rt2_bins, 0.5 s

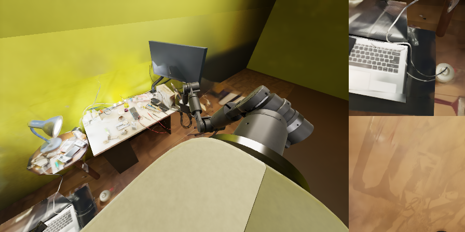R 501 -657 116, 4 -21 -98, -98 -20 1, 78. L 596 409 98, 74 1 -68, 1 -100 0, 78. Base. Head -49 46. Camera 98 -46 876, 46 -52 -72, -75 -67 0

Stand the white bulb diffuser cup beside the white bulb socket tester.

0 128 128 128 128 128 128 0 128 128 128 128 128 128 0 148 126 134 128 128
